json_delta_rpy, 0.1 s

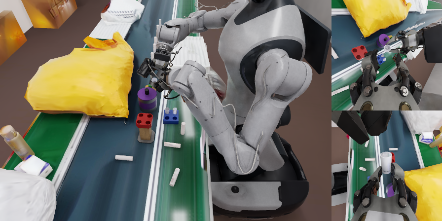R 402 -11 303, 25 79 -56, 97 -21 15, 23. L 384 48 362, 43 -70 -57, -50 -71 49, 46. Camera 357 755 919, 0 -69 -73, -100 1 0

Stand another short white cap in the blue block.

{"right": {"position": {"x": -0.2, "y": -0.4, "z": -0.5}, "grip": 0.00}, "left": {"grip": 0.37}}
